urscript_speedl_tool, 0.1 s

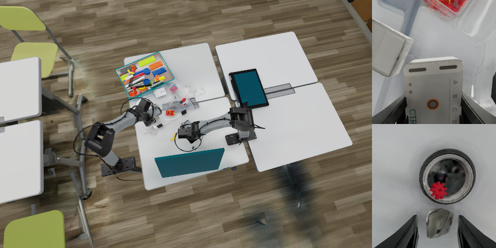R 68 1141 268, -2 99 12, 79 -6 62, 44. L -203 1132 384, 28 94 22, 56 3 -83, 52. Camera 1160, 2 96 29, 100 -2 0

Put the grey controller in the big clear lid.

speedl(in_tool([0.000, 0.000, 0.000, 0.00, 0.00, 0.00]), a=5) # right
rq_move(138) # right
speedl(in_tool([0.000, 0.000, 0.000, 0.00, 0.00, 0.00]), a=5) # left
rq_move(132) # left
